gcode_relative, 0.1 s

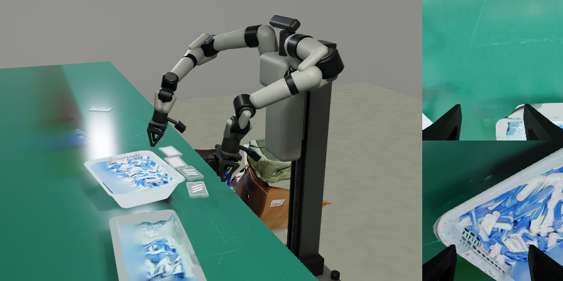R 486 -141 145, 24 -8 -97, 38 93 2, 55. L 357 294 160, 26 -1 -97, 7 100 1, 47. Camera 885 1717 839, -31 -89 -34, -95 33 0

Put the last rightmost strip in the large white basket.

T1 G91 G1 X-4.1 Y-1.0 Z1.2 A0.0 B0.0 C0.0 S55.3
T2 G91 G1 X0.0 Y0.0 Z0.0 A0.0 B0.0 C0.0 S47.8
